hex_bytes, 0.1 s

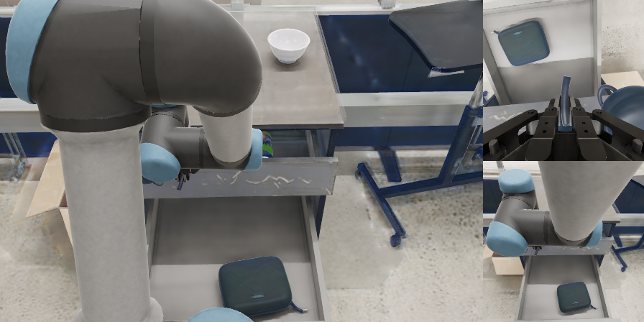R -139 814 802, 2 98 21, -100 0 8, 9. Camera 829, 0 69 72, 100 0 0

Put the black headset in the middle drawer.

8487EF979800800800FFF
